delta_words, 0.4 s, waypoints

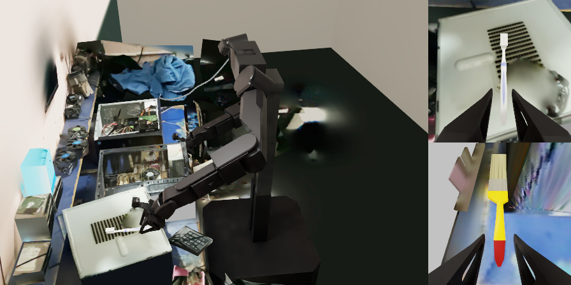R -197 1304 1776, -70 70 -14, -21 -1 98, 51. L -257 1103 1072, -65 76 -6, -13 -3 99, 36. Base. Camera 1324, 0 56 83, 100 0 0

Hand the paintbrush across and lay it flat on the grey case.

R right 1 down 7 tipaway 0 open 2 L right 0 tipaway 0 open 1 B500500500
